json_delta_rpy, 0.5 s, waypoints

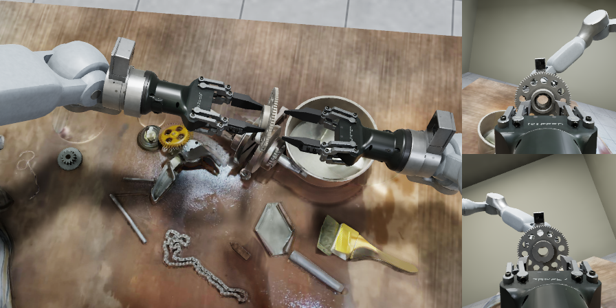R 460 -49 233, 0 99 14, 94 4 -33, 56. L 460 1 243, 0 -99 -14, -96 -4 26, 43. Camera 99 -18 1032, 35 6 -94, 18 -98 0

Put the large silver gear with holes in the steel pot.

{"right": {"position": {"x": -1.9, "y": 24.2, "z": 3.9}, "rotation": {"roll": 0.2, "pitch": 0.1, "yaw": 0.8}, "grip": 0.15}, "left": {"position": {"x": 0.0, "y": 0.1, "z": -0.2}, "grip": 0.00}}
